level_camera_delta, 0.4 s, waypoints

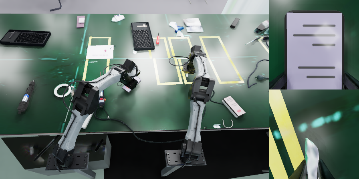R 407 868 756, 10 94 32, 97 -1 -26, 15. L -4 867 642, 28 90 34, 78 0 -63, 64. Camera 903, 2 82 57, 100 -2 0

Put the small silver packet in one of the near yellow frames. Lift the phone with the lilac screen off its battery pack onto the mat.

R499515500498499502497 L500518495496499502498
